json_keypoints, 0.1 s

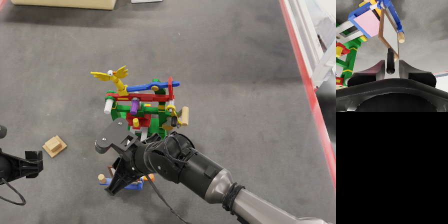R 284 87 196, 26 49 -83, -86 51 4, 23. L 278 311 234, 66 3 -75, -3 100 1, 86. Camera 22 -23 795, 56 0 -83, 1 -100 0
{"right": {"points": [252.9, 27.9, 295.5, 302.1, 76.2, 194.9, 265.3, 98.2, 196.7]}, "left": {"points": [198.4, 308.0, 323.8, 276.2, 364.0, 234.3, 279.6, 258.6, 233.4]}}

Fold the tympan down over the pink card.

{"right": {"points": [253.5, 28.8, 296.1, 303.5, 78.4, 196.8, 267.6, 99.8, 198.2]}, "left": {"points": [198.4, 308.0, 323.7, 276.2, 364.2, 234.3, 279.5, 258.5, 233.4]}}
